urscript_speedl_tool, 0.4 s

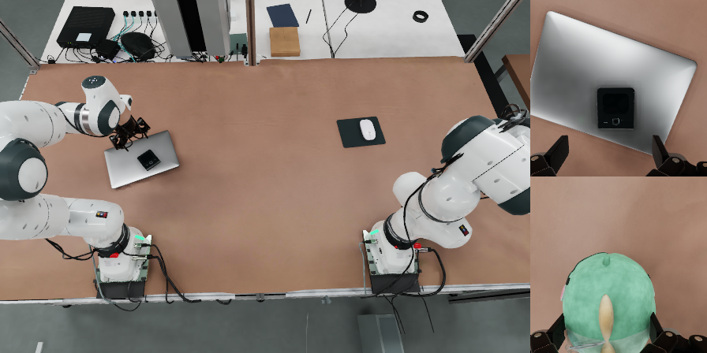R 800 1061 492, 0 100 0, 35 0 -94, 85. L -517 1049 655, 0 100 0, 74 0 67, 89. Camera 1208, 1 90 44, 100 -1 0

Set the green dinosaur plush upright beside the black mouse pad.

speedl(in_tool([-0.005, -0.005, -0.074, -0.02, -0.01, 0.00]), a=5) # right
rq_move(125) # right
speedl(in_tool([0.000, 0.000, 0.000, 0.00, 0.00, 0.00]), a=5) # left
rq_move(0) # left
